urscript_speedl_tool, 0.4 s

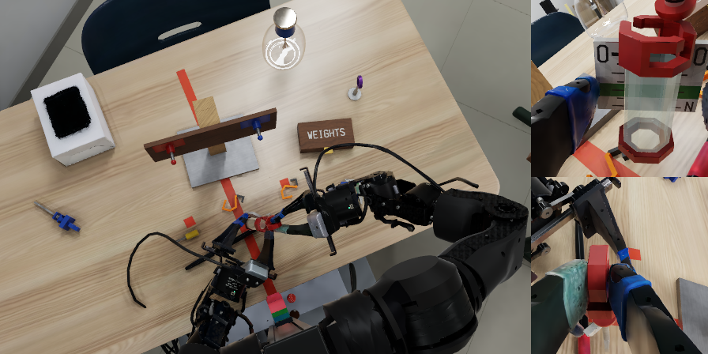R 22 951 140, -93 29 -24, -34 -36 87, 8. L -12 1024 155, 40 -5 92, 82 46 -33, 52. Camera 1105, 0 97 23, 100 0 0

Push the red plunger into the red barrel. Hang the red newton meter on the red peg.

speedl(in_tool([-0.017, -0.001, 0.013, -0.06, 0.01, 0.05]), a=5) # right
rq_move(255) # right
speedl(in_tool([-0.001, 0.000, -0.001, 0.00, 0.00, 0.00]), a=5) # left
rq_move(152) # left
